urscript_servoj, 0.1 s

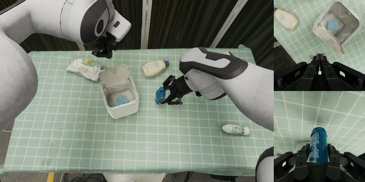R joints -22 24 23 -125 41 130 2, 511 -118 94, -13 64 -76, -98 -20 0, 38. L joints 1 12 -16 -103 4 115 58, 596 103 290, -1 1 -100, -87 49 1, 1. Camera 206 -19 874, 39 2 -92, 4 -100 -1
servoj([-0.3794, 0.4177, 0.4097, -2.1834, 0.7221, 2.2701, 0.0322]) # right
rq_move(141) # right
servoj([0.0133, 0.2133, -0.2740, -1.8011, 0.0668, 2.0004, 1.0168]) # left
rq_move(251) # left

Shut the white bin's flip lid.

servoj([-0.3770, 0.4525, 0.4065, -2.1794, 0.7226, 2.2951, 0.0143]) # right
rq_move(255) # right
servoj([0.0090, 0.2349, -0.2660, -1.8398, 0.0643, 2.0617, 1.0256]) # left
rq_move(255) # left
